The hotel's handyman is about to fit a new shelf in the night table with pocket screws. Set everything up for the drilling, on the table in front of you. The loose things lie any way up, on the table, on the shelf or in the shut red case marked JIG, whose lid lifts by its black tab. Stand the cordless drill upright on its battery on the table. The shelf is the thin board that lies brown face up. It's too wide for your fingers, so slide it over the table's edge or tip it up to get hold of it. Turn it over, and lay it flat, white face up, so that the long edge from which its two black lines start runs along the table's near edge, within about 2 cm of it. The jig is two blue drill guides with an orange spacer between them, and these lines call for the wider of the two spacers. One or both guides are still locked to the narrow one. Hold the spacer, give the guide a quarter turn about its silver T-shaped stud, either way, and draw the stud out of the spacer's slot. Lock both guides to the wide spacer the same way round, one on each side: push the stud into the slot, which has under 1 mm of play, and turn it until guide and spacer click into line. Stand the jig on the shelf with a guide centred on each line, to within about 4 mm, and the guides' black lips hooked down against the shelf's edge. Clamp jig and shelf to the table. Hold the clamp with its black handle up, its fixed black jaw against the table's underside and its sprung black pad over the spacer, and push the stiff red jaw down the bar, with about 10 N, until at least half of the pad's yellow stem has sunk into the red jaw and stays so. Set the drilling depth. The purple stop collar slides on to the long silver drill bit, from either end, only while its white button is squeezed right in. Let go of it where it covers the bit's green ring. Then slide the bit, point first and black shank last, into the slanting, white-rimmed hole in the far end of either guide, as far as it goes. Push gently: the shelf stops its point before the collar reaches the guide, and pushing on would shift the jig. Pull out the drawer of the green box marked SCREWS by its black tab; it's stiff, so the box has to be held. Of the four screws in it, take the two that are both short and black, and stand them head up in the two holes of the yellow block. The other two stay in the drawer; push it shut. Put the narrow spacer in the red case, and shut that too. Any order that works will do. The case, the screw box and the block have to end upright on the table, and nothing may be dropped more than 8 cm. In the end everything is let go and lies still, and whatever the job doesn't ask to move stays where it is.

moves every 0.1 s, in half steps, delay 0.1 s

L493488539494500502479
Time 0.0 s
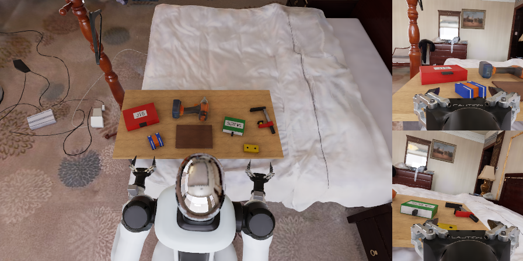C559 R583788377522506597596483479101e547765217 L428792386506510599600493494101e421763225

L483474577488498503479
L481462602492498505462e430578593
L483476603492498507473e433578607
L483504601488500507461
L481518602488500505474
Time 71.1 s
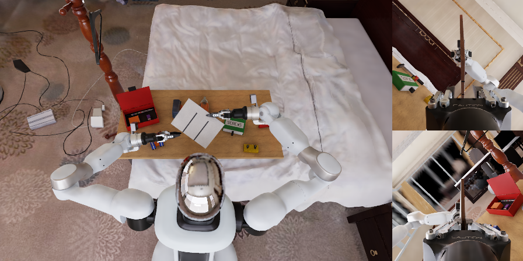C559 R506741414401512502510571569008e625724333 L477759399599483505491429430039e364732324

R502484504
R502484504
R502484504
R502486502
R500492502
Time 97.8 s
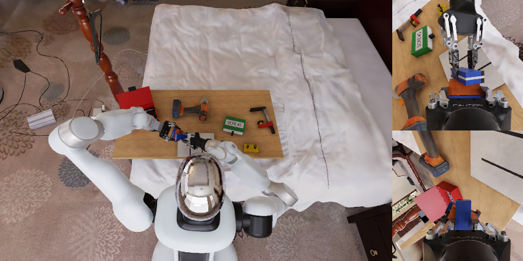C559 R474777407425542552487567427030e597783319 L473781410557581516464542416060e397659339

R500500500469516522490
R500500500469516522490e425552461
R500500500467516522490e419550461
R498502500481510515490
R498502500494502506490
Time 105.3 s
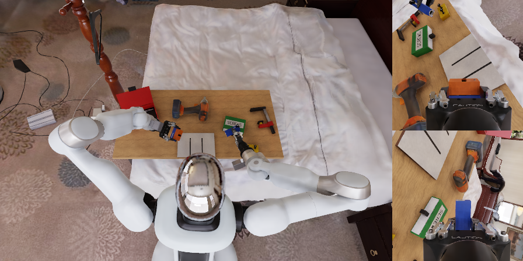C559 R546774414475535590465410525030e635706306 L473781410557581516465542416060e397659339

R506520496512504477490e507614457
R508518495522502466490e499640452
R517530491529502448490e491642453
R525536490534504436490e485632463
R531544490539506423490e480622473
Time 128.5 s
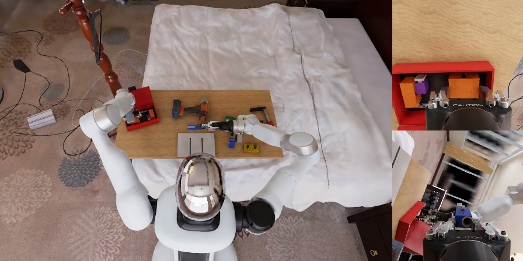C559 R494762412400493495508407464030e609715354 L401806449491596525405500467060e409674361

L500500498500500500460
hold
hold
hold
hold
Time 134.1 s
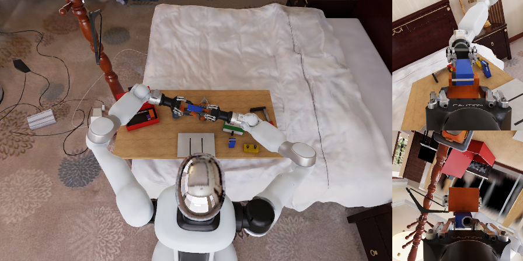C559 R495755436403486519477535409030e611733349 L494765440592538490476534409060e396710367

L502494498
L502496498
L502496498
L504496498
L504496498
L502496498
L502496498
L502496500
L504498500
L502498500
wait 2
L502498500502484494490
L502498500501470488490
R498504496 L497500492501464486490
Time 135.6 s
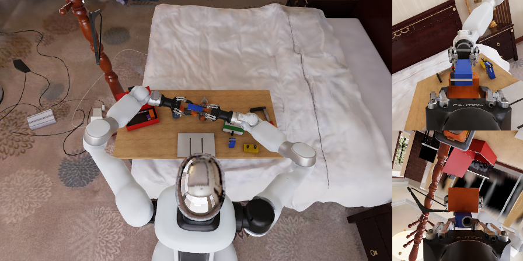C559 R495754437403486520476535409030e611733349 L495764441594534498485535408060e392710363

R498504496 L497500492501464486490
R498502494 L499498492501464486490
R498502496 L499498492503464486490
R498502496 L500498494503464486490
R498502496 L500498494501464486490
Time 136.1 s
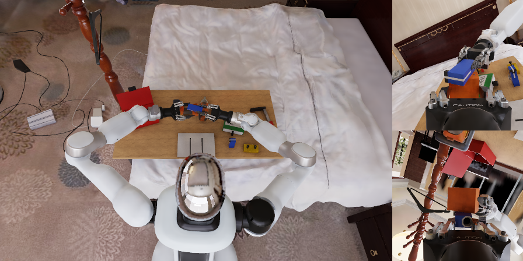C559 R495754437403486520476535409030e612732349 L495764441593522530520537409060e378711350

L500498494501464486490
R498502496 L500498494503466486490
L502498494503464486490
L502498494503464486490
L502498494503464486490
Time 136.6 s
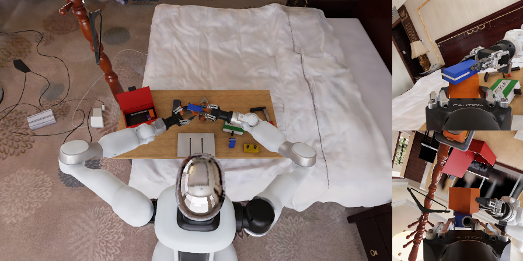C559 R495754436403486520476535409030e612732349 L494764441580511559553533422060e373715345

L502498494503464486490
L502496496503464486490
L502496496503466486490
L504496496505466486490
L504494498505464486490
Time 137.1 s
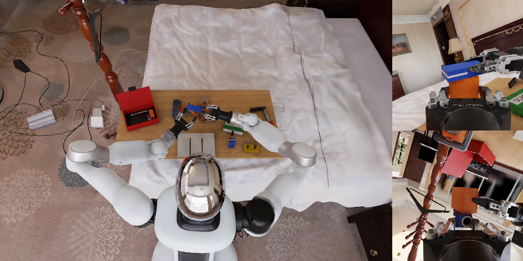C559 R495754436403486520477535409030e612732349 L494765440557501582579525445060e378722350

L504494498503464488490
L504494498505464488490
R500496500 L504494498505466486490
R500492500 L504494498505466486490
R502492500500502500523 L506492500506480494490
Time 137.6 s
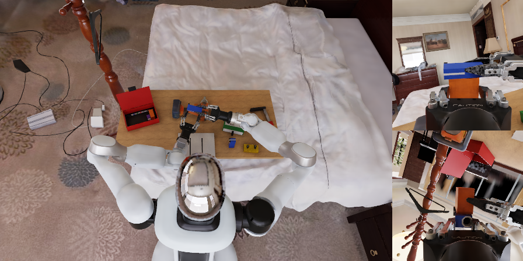C559 R494755436403487519477535409030e612732349 L494765440526495596596514475060e390732362

R502492502502502500523 L506492502504494498490e512522503
R498490502502500500520 L500492502e496510494
R500484506502500502506 L492502501
R500482506 L492502501
R503482508 L492502501
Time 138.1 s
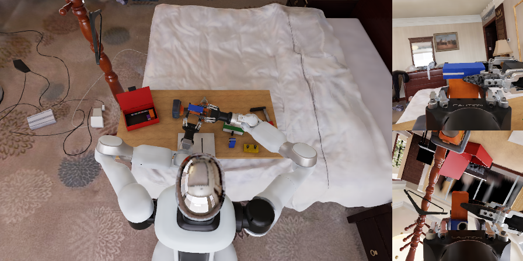C559 R494756435403488519478535409051e612732348 L495764440521493597597511480060e396737364

R502486506 L494502502
R500492504 L496502502
R500496502
R500496500
hold
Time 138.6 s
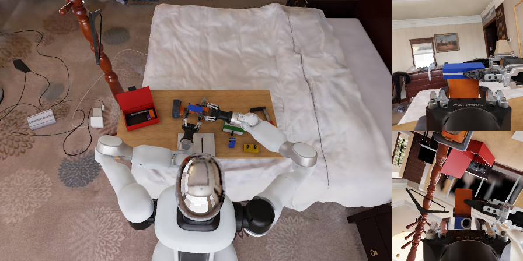C559 R495754436403487519477535409051e612732348 L495764440521492598597512480060e395737364

hold
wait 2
R532504494
R563508486500502500500
R579516477490520501500
R571516459484536501500
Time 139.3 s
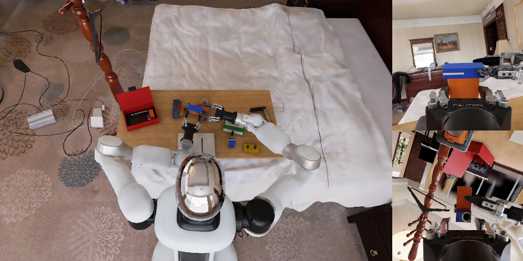C559 R503754435404487523474535410051e617731343 L494764440521492598597512480060e395737364

R560522434478546501500
R555528424474550502500e568450381
R553538418474550504500e551450392
R551540422474552504500
R551552422472554504500
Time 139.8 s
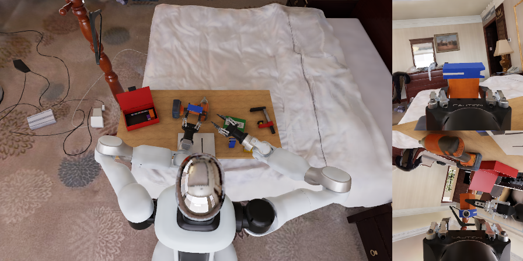C559 R522761423425494566434519427051e633723317 L494764440521492598597512480060e395737364

R551558422474552504500
R553568424474552504500e506490478
R555574428472554502500e497496512
R547580429474550502500
R542580433476546504500
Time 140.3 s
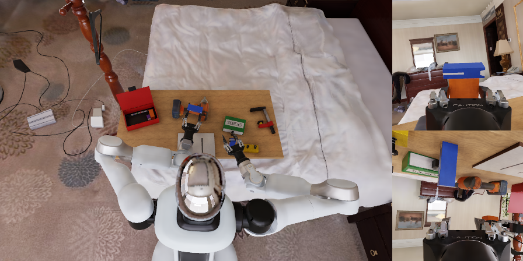C559 R539776408468510594406505467051e635722308 L494764440521492598597512480060e395737364

R544594437474546504500
R542594439476544502500e452546614
R515558461486522501500e465526579
R493520486
hold
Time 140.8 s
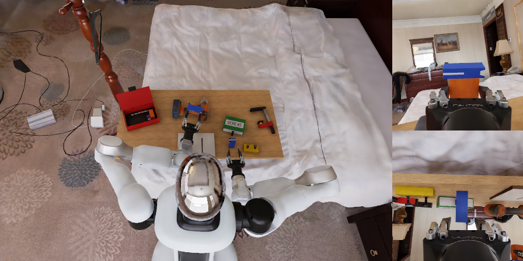C559 R549793396500526597400501500051e628731326 L494764440521492598597512480060e395737364

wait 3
R502508532
R502514564
R503508572
R502506560e482484537
R500504534e486484529
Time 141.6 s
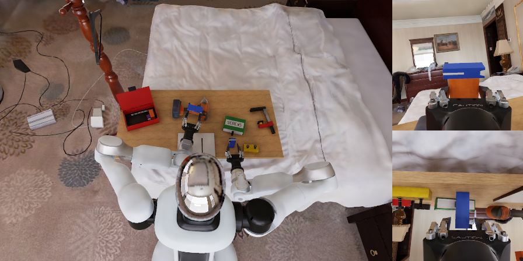C559 R549796405499526597400501499051e626730329 L494764440521492598597512480060e395737364

R499500516
R500504502500500500460
R500502500500500500460
R500502500500500500460
R500502500500500500471
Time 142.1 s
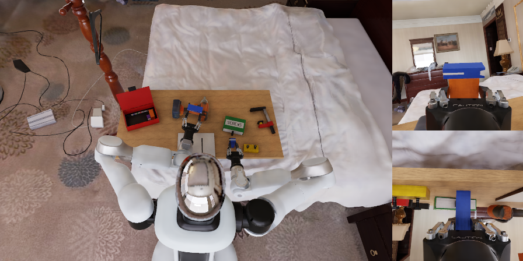C559 R549796409500525597400501500030e625728333 L494764440521492598597512480060e395737364

R500502500500500500471
R500502498498500500471
hold
hold
hold
hold
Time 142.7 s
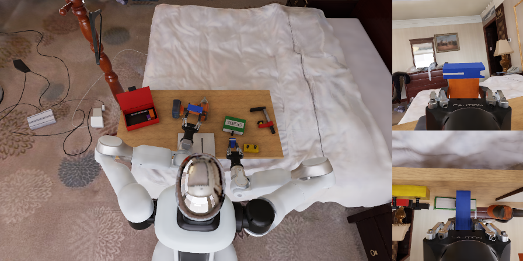C559 R549796410500525597400501500030e625727332 L494764440521492598597512480060e395737364

R500470498 L507506489481502485490
R500436498 L515510479462504470490
R494424502497498512490 L526498468457506461490
R488434503494498524490 L526494468457506461490
R486452501487500539490 L524496470457506461490
R480466499481498549490 L524492472459506461490
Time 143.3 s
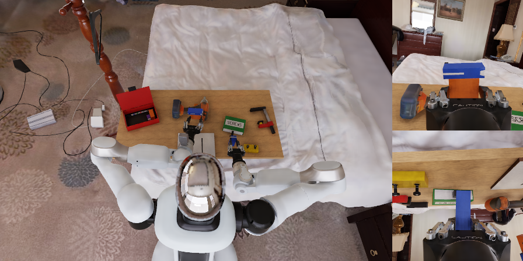C559 R549787408497531595400493499030e629720326 L497769436524518595596483479060e392736362

R482466501480500553490 L524494472457504463490
R484466501478500554490 L522494472457504463490
R482466503478498556490 L522492474459504461490
R486468505478500556490 L520498475457504461490
R490472507476502554490 L520500475457504463490
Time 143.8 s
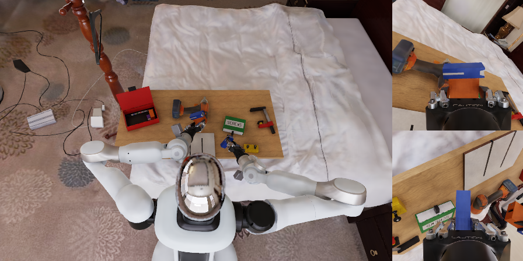C559 R541783405472549583418443506030e636715303 L503772428540547579582443493060e384735355

R490474507476500554490 L517498479457502463490
R491474509478500554490 L515502481457502463490
R494478506476502554490 L517502481457502463490
R494480506475502552490 L515504483458502465490
R495482508477502550490 L515502483460502465490
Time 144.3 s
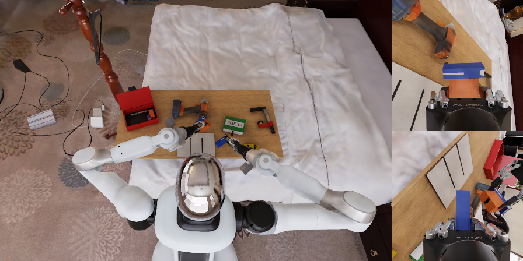C559 R535780403448548571452415523030e637715291 L508774421558558557561423516060e379737348

R494486506479500546490 L511504485462500469490
R496492502479500542490 L511504485464500470490
R496494502479500540490 L517502485464502468490e565678454
R492494501479500540490 L517498485464500466490e593686448
R490494501477500542490 L513496489464498466490
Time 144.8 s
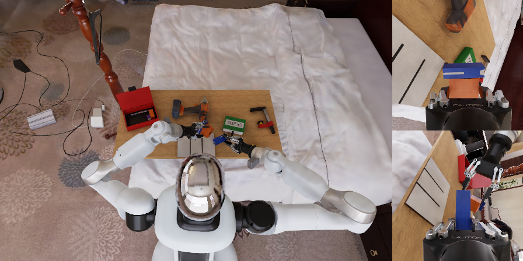C559 R531775403428534560494410543030e637715291 L512777414576556533539420546060e386762340

R488496499475498546490 L517496485462500465490
R488500505479498540490 L512496493476500478490e606596465
R488504507482500531490 L506492504493498488490e561546482
R481508517489500519490 L500488504
R474516526495500508490 L502494498
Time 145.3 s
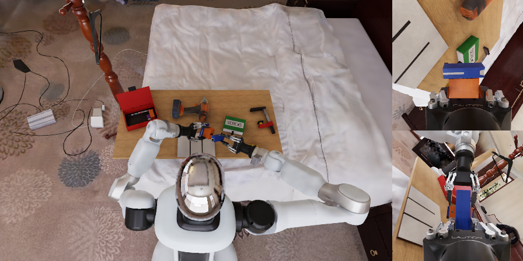C559 R528773402418518555522422559030e637716297 L514777412585548523526425561060e407788331

R483510519 L504494498
R494506506e497492518 L504494498e516508499
Re499490508 L504494498e516508499
L502496498
R500496502
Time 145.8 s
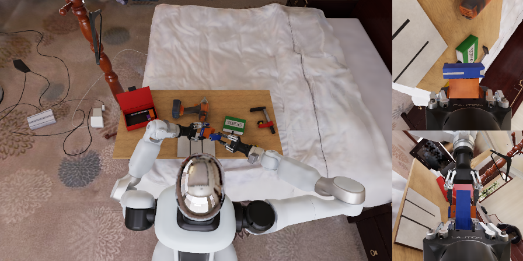C559 R524775405418516554525425561030e636715305 L514777412585547523525425561060e409789330

R500496502
hold
hold
hold
hold
hold
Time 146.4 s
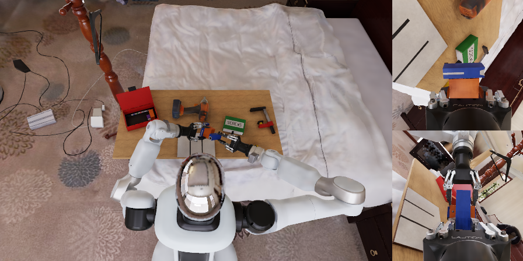C559 R524775406418516554525425561030e636715305 L514776411585547523525425561060e409789330

R500502504
R498506506500498502490
R499506508
R501510508
R500506504
R498504500
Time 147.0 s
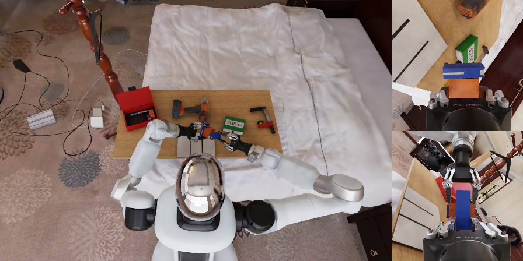C559 R524776407417515554525424560030e635716307 L514776411585547523525425561060e410789330

hold
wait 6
R496502504
R493502509
R493504509
R493504509
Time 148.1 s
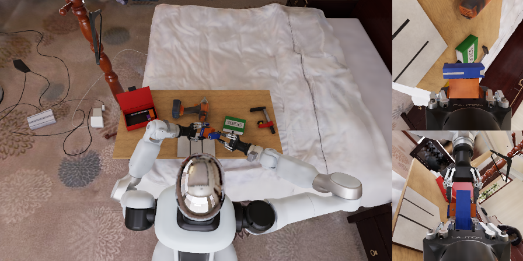C559 R523776408417515553525425561030e635716309 L514776411585547523525425561060e410789330

R491504511
R491502511
R494500506
L504498498
L506498496
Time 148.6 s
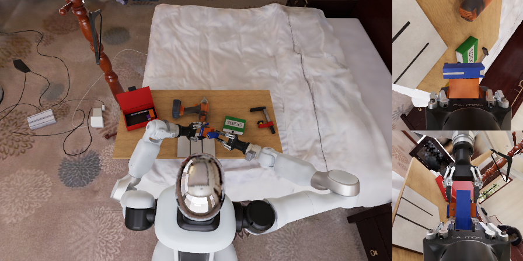C559 R521777410417515554525425561030e634716312 L514777412585547523525425561060e409789330

L506498496
L506498496
L506498496
L506498496
L506498496
L506498496
L506498496
L506498496
L506498496
L506498496
R498500498491506511490 L506498496
R498502496479512521490 L506498496
R497504492474514526490 L504498494
R497504492474512526490 L504498496
R495504492474512526490 L504498496
R496504494474512526490e497494512 L504498496
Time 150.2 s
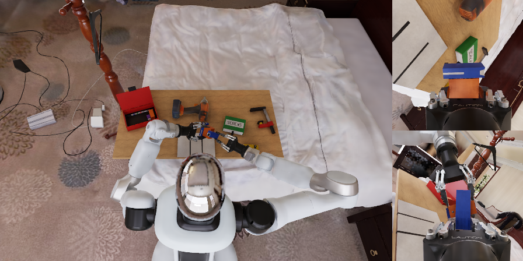C559 R521778409420511559545444570030e634717312 L514777412585547523525425561060e409789330

R496502494474512526490e495492516 L504498496
R494502494476512526490 L504498496
R494500494476512526490 L504498498
R494500494474512526490 L504498496
R494500494474512526490 L504498496
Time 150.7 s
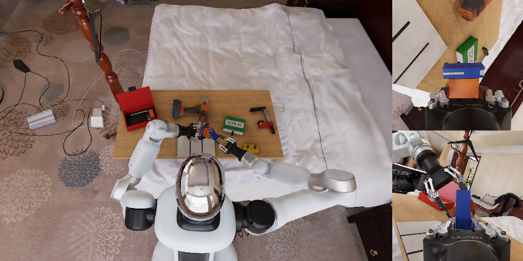C559 R520779407425507566563475574030e634718314 L514777412585547523525425561060e409789330

R494500494476512528490 L504498496
R494498494476512528490 L504498496
R494498494474514526490 L504498496
R494498494474512526490e497496512 L504498496
R494496494476512526490e495496514 L504496496
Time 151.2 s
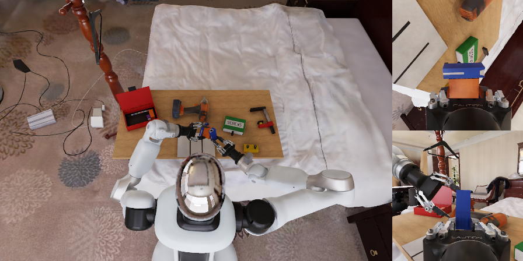C559 R519779406432506573573509567030e633719315 L514777412585547523525425561060e409789330

R494496494476512526490 L504496496
R492496497474512526490 L504496498
R492494497474512526490 L504496498
R494494496476512526490 L504496496
R494492496476512528490 L504494496
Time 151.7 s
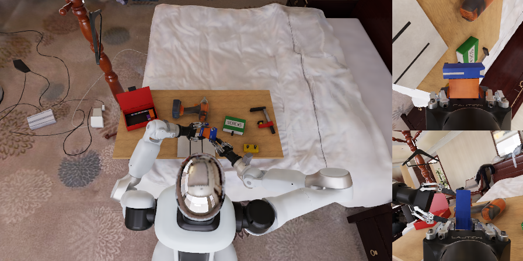C559 R518779405439510579574541553030e633719317 L514777412585548523525425561060e409789330

R494492496476514528490 L504494496
R496494498487508515490 L504496496
R496496498 L504496498
R502496496 L504496498
R506494494 L504496498
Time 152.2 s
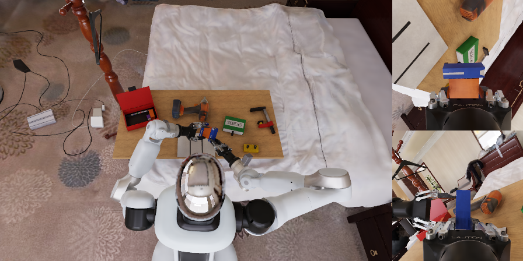C559 R517778405443512581571557541030e632720318 L514777412585548523525425561060e409789330

R507492489 L502496498
R509492489
R506494494 L496500504
R504498498 L494502506
L493504509
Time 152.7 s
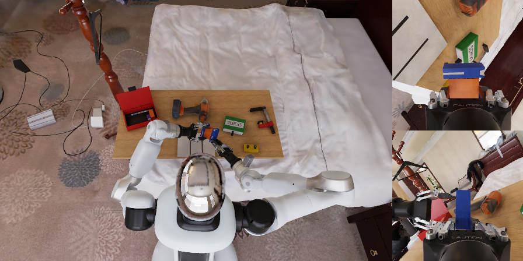C559 R519777403443511581571557542030e633720315 L515776411586547522525425561060e410790330

L495504508
L494502506
L494502506
L494502506
L494502506
L494502506
L494502506
L494502506
L494504506
L494504506
R496502504 L494502506
R491504511 L494502506
R493502509500500500523 L496502504
R496502502500500500523
R498500500500500500520
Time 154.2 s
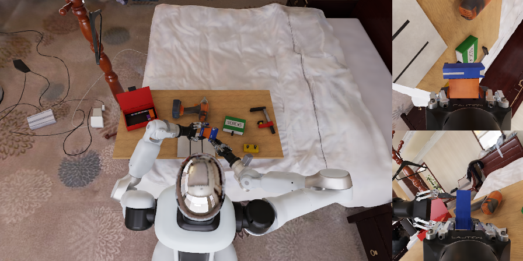C559 R518778404443511581571557542038e633720317 L514777412585547523525425561060e410789330

R498500500500500500506 L504498496
L504498496
L504500496
L502500498
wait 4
R520496475 L484494501523512508490
R539492449 L466488502545524517490
